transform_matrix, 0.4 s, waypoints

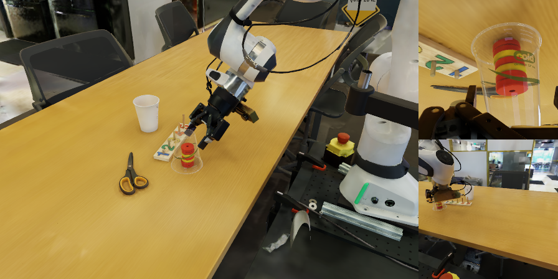R 469 188 77, 32 63 -71, -87 50 5, 84. Camera 29 830 587, 43 -72 -54, -86 -52 0
matrix: -0.383 -0.866 0.320 0.469 -0.599 0.497 0.627 0.188 -0.703 0.049 -0.710 0.077; gripper: 0.084

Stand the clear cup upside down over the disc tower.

matrix: -0.385 -0.865 0.322 0.450 -0.596 0.499 0.629 0.152 -0.705 0.050 -0.707 0.157
